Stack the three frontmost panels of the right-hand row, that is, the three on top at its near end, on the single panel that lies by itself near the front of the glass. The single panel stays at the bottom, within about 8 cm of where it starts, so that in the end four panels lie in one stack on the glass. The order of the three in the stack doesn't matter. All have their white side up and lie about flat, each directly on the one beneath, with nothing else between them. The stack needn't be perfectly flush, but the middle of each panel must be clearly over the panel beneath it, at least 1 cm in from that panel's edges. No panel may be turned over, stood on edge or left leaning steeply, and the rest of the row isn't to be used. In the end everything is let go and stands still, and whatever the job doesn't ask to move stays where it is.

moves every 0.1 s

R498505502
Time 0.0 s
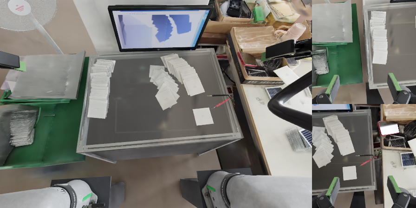C564 R588579324500586551600497506091e578539172 L405583312498589547600500505091e430538164

R496509504499499500500
R491521510498498499500
R486531516498497499500
R487528516498497499500
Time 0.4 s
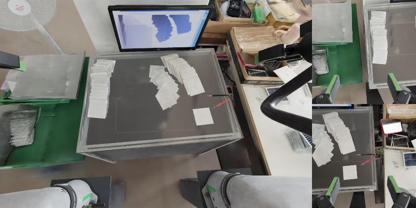C564 R586585325499588548600497508091e579537174 L405583312498589547600500505091e430538164

R486532518498497499500
R485533520498497499500
R483538522498497499500
R486529517498498499500
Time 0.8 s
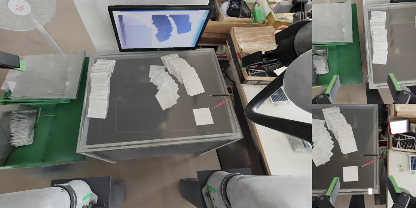C564 R582595330499589545599496511091e580530181 L405583312498589547600500505091e430538164

R486531518498498499500
R485532519498498499500
R483537522498497499500
R486530518
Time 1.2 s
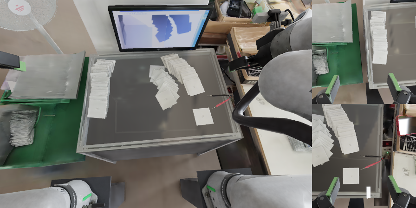C564 R578604334499590543599494515091e581524190 L405583312498589547600500505091e430538164

R485532519498498500500
R485533520498498500500
R482537522498497500500
R485530518
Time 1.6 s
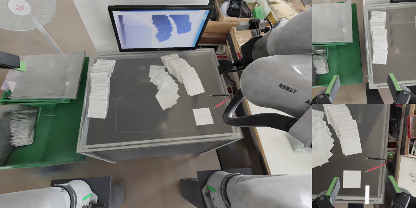C564 R574614338498592540598494519091e581518201 L405583312498589547600500505091e430538164

R485532520498498500500
R485533522497498500500
R483536525497498499500
R486527522
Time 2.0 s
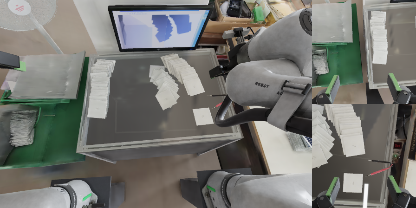C564 R570625342498593537597493522091e580513214 L405583312498589547600500505091e430538164

R485530525498498500500
R485532527498498500500
R483536529497497500500
R486529524498498500500
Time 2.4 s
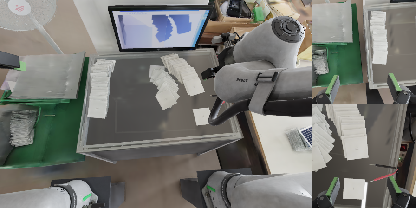C564 R567634346498594534597493525091e578511229 L405583312498589547600500505091e430538164

R486531526497498500500
R485533527498498499500
R483537530497497499500
R486530525
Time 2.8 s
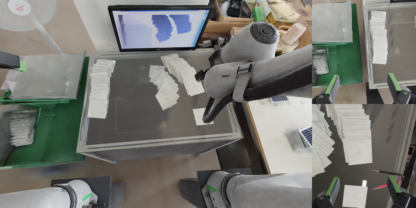C564 R563644351498595530596493528091e576511243 L405583312498589547600500505091e430538164

R487532527498498500500
R487533528498498500500
R486534529498497500500
R487530526499497500500
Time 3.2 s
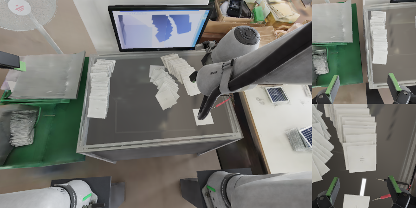C564 R560653356498596527595493531091e573514257 L405583312498589547600500505091e430538164

R489527525
R491523522
R492519520
R493515518
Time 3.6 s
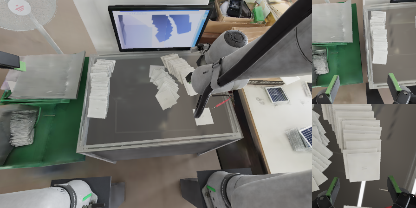C564 R558661360498597526594494532091e571518266 L405583312498589547600500505091e430538164

R493512517
R494510515
R496506512
R496505512
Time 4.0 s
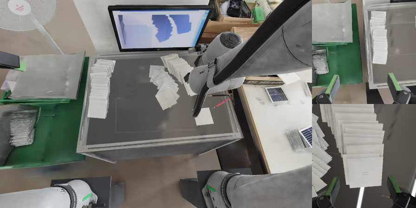C564 R557664363498597526594494533091e571520271 L405583312498589547600500505091e430538164

R496505511
R496506512
R496505511
R497504510
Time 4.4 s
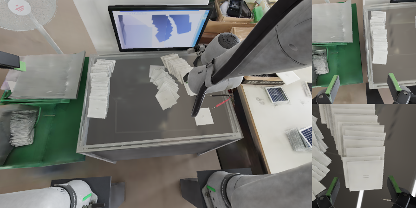C564 R557666364498597526594494533091e570521273 L405583312498589547600500505091e430538164

R498501509
R498500508
R498498507
R498498506
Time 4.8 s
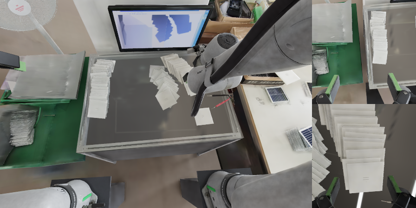C564 R556666365497596526594494533091e570522274 L405583312498589547600500505091e430538164

R498499505
R499500503
hold
hold
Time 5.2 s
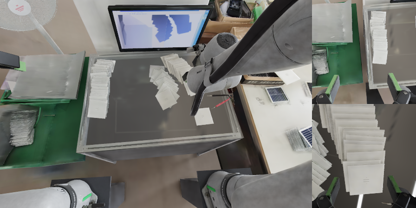C564 R556666366497596527594493533091e570522274 L405583312498589547600500505091e430538164

hold
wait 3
R499501504
R498503507
R495509515
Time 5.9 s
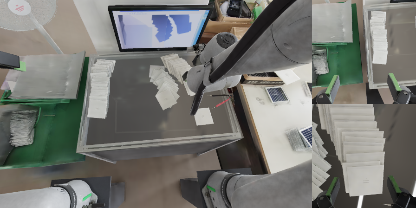C564 R556666367497596528594493532091e570522275 L405583312498589547600500505091e430538164

R494514520
R494514518
R495516518
R496516516
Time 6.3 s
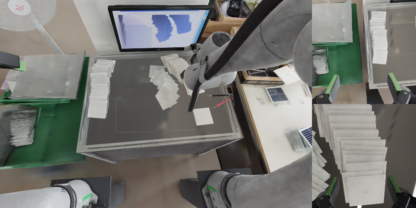C564 R554670372497596527594493532091e568525280 L405583312498589547600500505091e430538164

R496515515
R497512513501500500500
R498511510
R498510508
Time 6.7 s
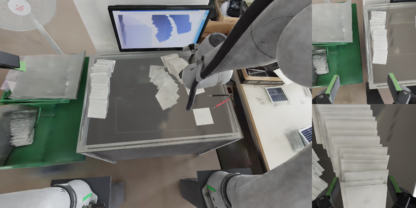C564 R553673375497596528594493532091e567529284 L405583312498589547600500505091e430538164

R499509505
R500508505
R500508504
R501507504
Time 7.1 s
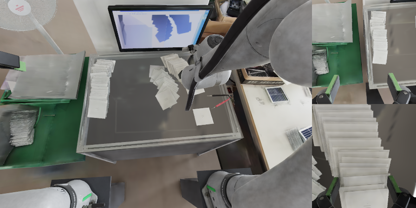C564 R553675376497596528594493532091e567530286 L405583312498589547600500505091e430538164

R502506503
R502504503
R501502502
hold
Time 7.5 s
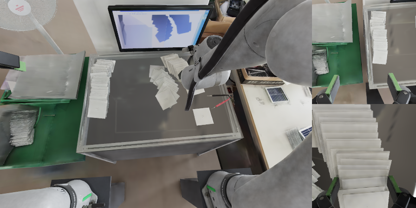C564 R553677377497596528594493532091e567531287 L405583312498589547600500505091e430538164

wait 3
R502501500
R503501500
R504501500
R504501501
R504501501499500501500
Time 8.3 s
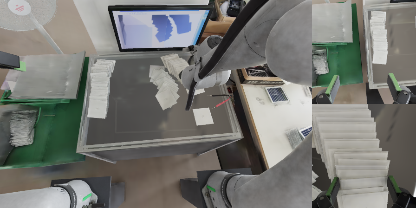C564 R554677377498596528595493532091e567531287 L405583312498589547600500505091e430538164

R503501501
R503501501499499502500
R502502500499499503500
R501502500498499503500
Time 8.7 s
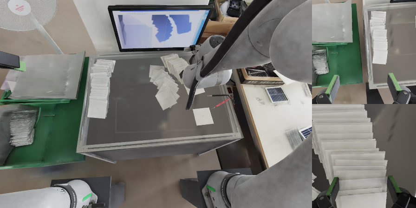C564 R555677377496596528595494531091e568532288 L405583312498589547600500505091e430538164

R501502500498498503500
R500502500498498503500
R500502499498498503500
R500502499498498503500
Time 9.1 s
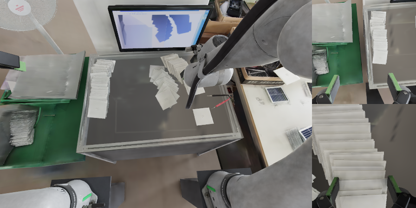C564 R555677378493596528595498531091e572532289 L405583312498589547600500505091e430538164

R500502499498497503500
R500502499498498502500
R500502498498498502500
R500501498
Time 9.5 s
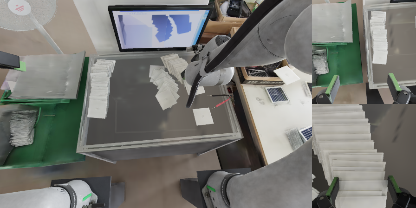C564 R556678378491596527595500532091e575532289 L405583312498589547600500505091e430538164

R499501497
R500501498498500500491
R499501498498500500491
R499501498499500500492
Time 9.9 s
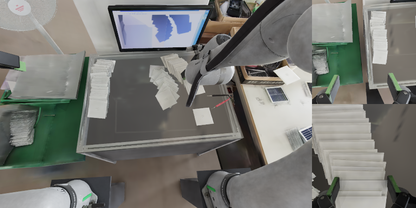C564 R556678378490596526595501533089e576532289 L405583312498589547600500505091e430538164

R500500498499500500493
R500498498500500500493
R500496498
R500491497498500499490
R500487496496500499490
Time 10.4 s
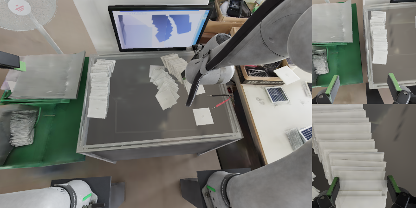C564 R556678378490597524595501533089e576532289 L405583312498589547600500505091e430538164

R501483494493500498490
R502478494493500497490
R503476494493501497490
R503476494493501496490
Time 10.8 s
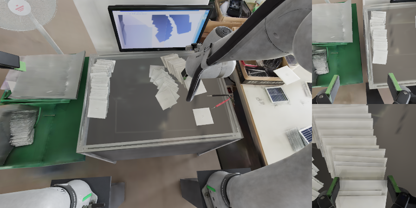C564 R556675376491598515594503534089e576530287 L405583312498589547600500505091e430538164

R503481496495501497490
R503485498498502497490
R504489500500502498490
R504492500500502498490
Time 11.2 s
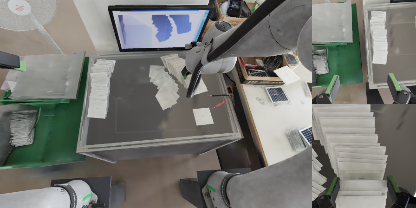C564 R555673375492599512594503534089e575529285 L405583312498589547600500505091e430538164

R505492500501502498490
R504492501501502498490
R504492500501502498490
R502493499
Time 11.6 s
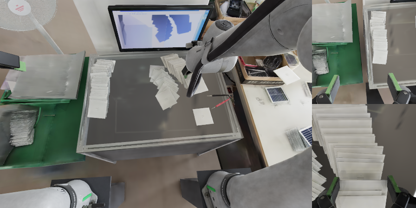C564 R556671375493599512594502533089e575529285 L405583312498589547600500505091e430538164

R502496498
R502499498
R502501497
R502502497
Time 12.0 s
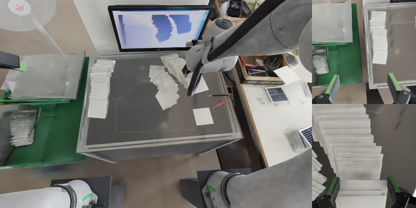C564 R556670375494599512595501532089e574528284 L405583312498589547600500505091e430538164

R501502497
hold
hold
hold
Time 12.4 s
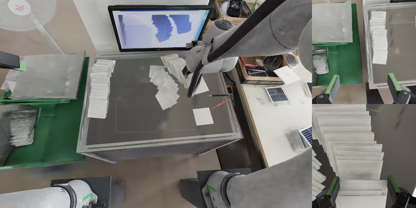C564 R557671374495599512595501533089e574528284 L405583312498589547600500505091e430538164

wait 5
R500500497
R501500493
R502500483499501500490
R504499474499502500490
R506499463498503499490
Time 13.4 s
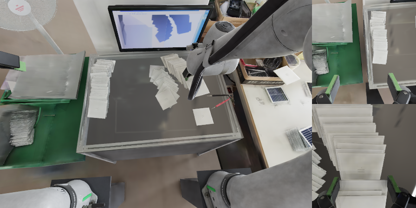C564 R557671369495599510595501532089e574526282 L405583312498589547600500505091e430538164

R507498456498503499490
R506497461
R507497460499502499490
R507497458499503499490
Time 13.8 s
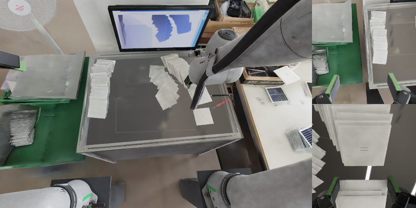C564 R559672359496600507595501530089e574523277 L405583312498589547600500505091e430538164

R506498463499503499490
R506499461499503499490
R506500459499503499490
R505500464
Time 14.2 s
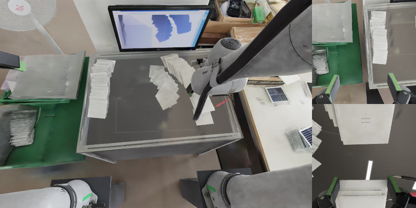C564 R561673345498600504596501527089e574520271 L405583312498589547600500505091e430538164

R505503464500502499490
R505505468
R504506471
R503505479
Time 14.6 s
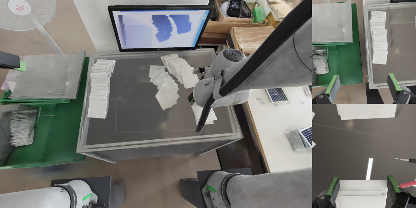C564 R563675335499600502597501526089e574518268 L405583312498589547600500505091e430538164

R502507486
R501508493
R500510497
R500510499
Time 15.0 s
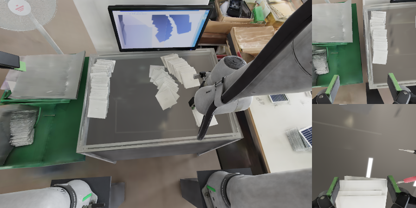C564 R564677330499600503597500526089e574518267 L405583312498589547600500505091e430538164

R499512501
R499511502
R499512504
R499513505
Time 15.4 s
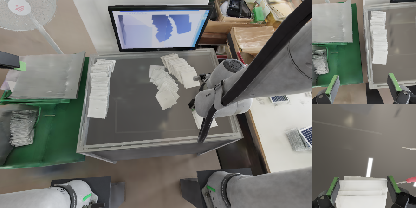C564 R564679328499600503597500526089e574519269 L405583312498589547600500505091e430538164

R499513506
R498511506
R498508507
R498506507
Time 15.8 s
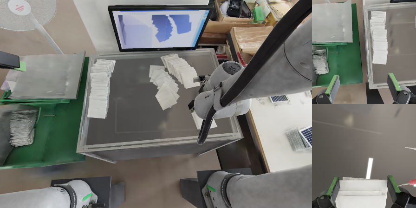C564 R564681328499600503597500526089e574520271 L405583312498589547600500505091e430538164

R498505508
R499504508
R499504508
R499504507
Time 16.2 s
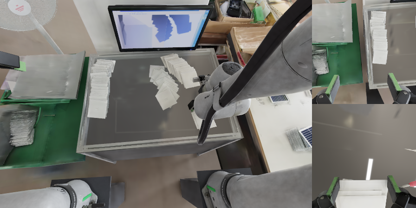C564 R564681329499600504597500525089e573520272 L405583312498589547600500505091e430538164

R499503505
R499502503
hold
hold
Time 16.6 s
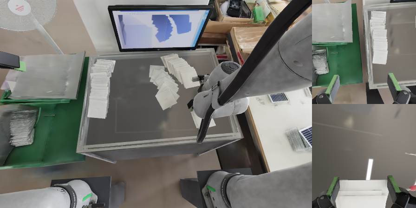C564 R563682330499600504597500525089e573521273 L405583312498589547600500505091e430538164

hold
hold
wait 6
R501498499499500500514
hold
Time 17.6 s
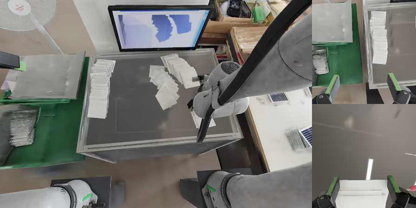C564 R563682330499600504597500525090e573521273 L405583312498589547600500505091e430538164

hold
hold
R501494499
R501489499
R501475497
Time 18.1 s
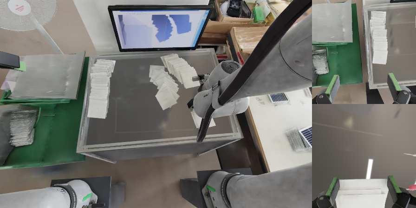C564 R563681330499600504597500525091e573520271 L405583312498589547600500505091e430538164

R501463495
R502449490
R504439483
R505445478
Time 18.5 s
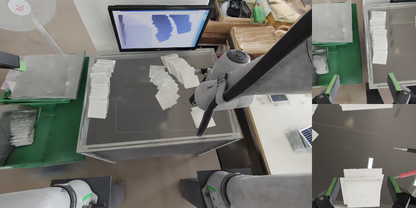C564 R563669331499600503597500524091e574515259 L405583312498589547600500505091e430538164

R506454476
R505472479
R503486483
R501495488
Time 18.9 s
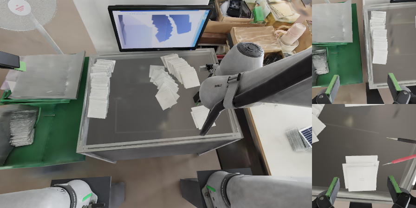C564 R565659327500600504597499525091e574512245 L405583312498589547600500505091e430538164

R500500491
R499501493
R499501494
R499500495
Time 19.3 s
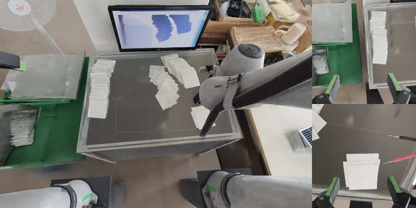C564 R564660326499600503597500525091e573511244 L405583312498589547600500505091e430538164

R500499497
R501499498
hold
hold
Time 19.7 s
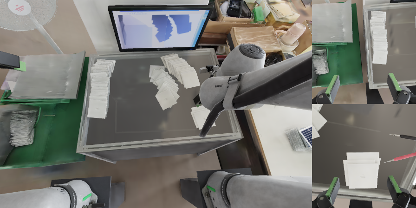C564 R565660325499600503597501526091e573511243 L405583312498589547600500505091e430538164

hold
hold
hold
hold
